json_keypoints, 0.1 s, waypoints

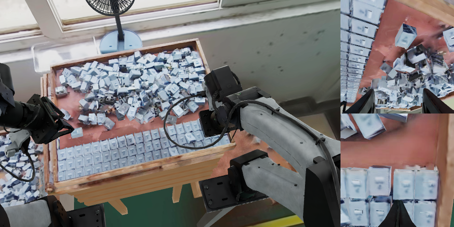R 179 -203 37, 29 3 -96, 2 -100 -3, 0. L 239 183 106, 19 -44 -88, 92 40 0, 47. Camera -116 -6 737, 45 -11 -88, -22 -97 1
{"right": {"points": [144.5, -207.2, 151.5, 179.1, -193.4, 37.0, 179.5, -213.3, 36.5]}, "left": {"points": [216.3, 235.4, 211.1, 269.6, 196.4, 105.4, 208.1, 169.3, 105.7]}}

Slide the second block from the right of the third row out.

{"right": {"points": [148.9, -209.6, 154.3, 188.5, -198.0, 41.2, 188.8, -218.0, 41.0]}, "left": {"points": [216.6, 235.4, 210.4, 270.4, 196.3, 104.8, 207.5, 169.3, 104.9]}}
